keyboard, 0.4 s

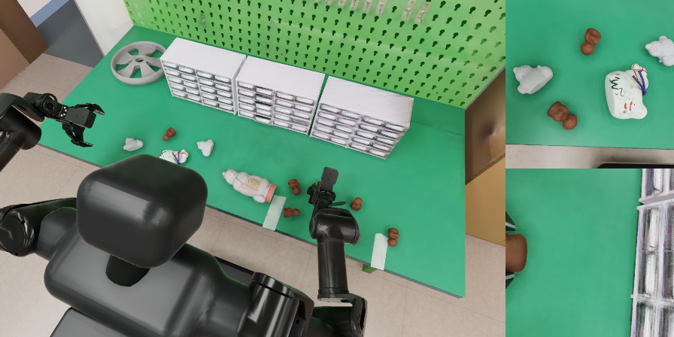R 264 1021 501, 20 67 72, 96 1 -28, 35. L -533 811 620, 32 91 25, -28 34 -90, 107. Camera 1040, 0 87 50, 100 0 0

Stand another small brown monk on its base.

R> r6 x35
